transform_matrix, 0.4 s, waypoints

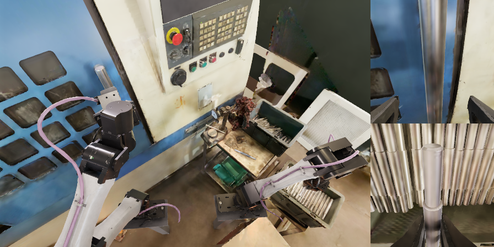R 66 -587 81, -8 7 -99, -74 -67 1, 13. L 248 221 584, 90 32 -29, 34 -94 2, 66. Camera -145 14 1046, 56 -2 -83, -8 -100 -3
right matrix: 0.667 -0.741 -0.077 0.066 -0.738 -0.672 0.065 -0.587 -0.100 0.013 -0.995 0.081; gripper: 0.013
left matrix: 0.269 0.339 0.901 0.248 0.116 -0.940 0.320 0.221 0.956 0.018 -0.292 0.584; gripper: 0.066

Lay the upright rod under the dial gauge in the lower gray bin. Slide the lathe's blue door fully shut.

right matrix: 0.667 -0.741 -0.076 0.067 -0.738 -0.671 0.064 -0.587 -0.099 0.014 -0.995 0.071; gripper: 0.000
left matrix: 0.272 0.351 0.896 0.248 0.111 -0.936 0.333 0.214 0.956 0.009 -0.294 0.587
